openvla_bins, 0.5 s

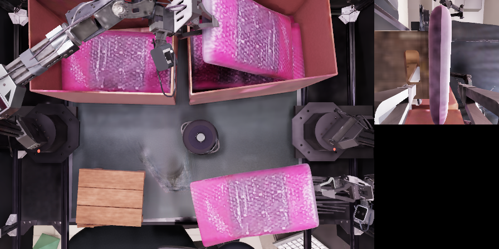R 407 202 779, -99 17 -2, 1 -1 -100, 54. L 54 -230 598, 83 -1 55, 55 -1 -83, 31. Camera 921, 0 -2 -100

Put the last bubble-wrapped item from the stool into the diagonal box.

128 128 128 128 128 128 255 128 128 128 128 128 128 0
